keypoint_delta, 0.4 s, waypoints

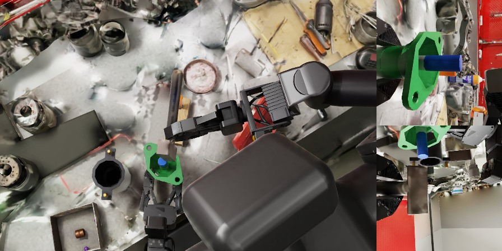R -38 978 199, -96 15 -23, -16 -98 6, 24. L -62 1153 148, 6 24 97, 100 0 -6, 50. Camera 1203, 0 98 22, 100 0 0

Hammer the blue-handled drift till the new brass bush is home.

R520485507515533518513584519 L500500500458500503543499498
